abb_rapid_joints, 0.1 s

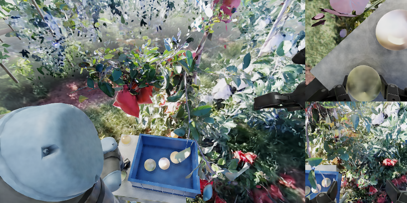R joints -72 -53 -111 -78 82 15, 369 -312 1438, 49 1 -87, 1 -100 0, 88. L joints -66 -101 -157 -20 93 -26, 256 235 932, -14 0 -99, 75 -65 -11, 57. Camera 83 -10 1748, 68 12 -73, 11 -99 -6
T_ROB_R: MoveAbsJ [-71.9,-52.7,-110.8,-78.3,82.0,15.0], vmax, fine, tool0;
T_ROB_R: g_MoveTo 87.6;
T_ROB_L: MoveAbsJ [-65.7,-100.6,-156.9,-20.1,93.5,-26.1], vmax, fine, tool0;
T_ROB_L: g_MoveTo 56.6;

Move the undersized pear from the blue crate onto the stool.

T_ROB_L: MoveAbsJ [-65.6,-93.8,-155.1,-28.9,93.1,-26.4], vmax, fine, tool0;
T_ROB_L: g_MoveTo 70.7;
